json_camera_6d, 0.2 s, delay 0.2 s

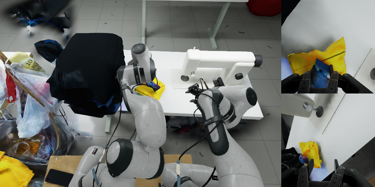R 272 16 941, -38 2 93, 46 87 17, 55. L 48 -83 1088, 16 34 93, 80 -60 8, 37. Camera 1707, 1 -55 -84
{"right": {"position": [0.272, 0.016, 0.941], "rotation": [0.802, -0.494, 0.335, 0.463, 0.869, 0.173], "gripper": 0.055}, "left": {"position": [0.048, -0.083, 1.088], "rotation": [-0.581, -0.725, 0.368, 0.798, -0.597, 0.083], "gripper": 0.037}}

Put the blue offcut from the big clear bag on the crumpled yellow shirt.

{"right": {"position": [0.272, 0.016, 0.941], "rotation": [0.802, -0.493, 0.336, 0.463, 0.870, 0.172], "gripper": 0.055}, "left": {"position": [0.045, -0.082, 1.088], "rotation": [-0.583, -0.725, 0.366, 0.798, -0.597, 0.089], "gripper": 0.022}}
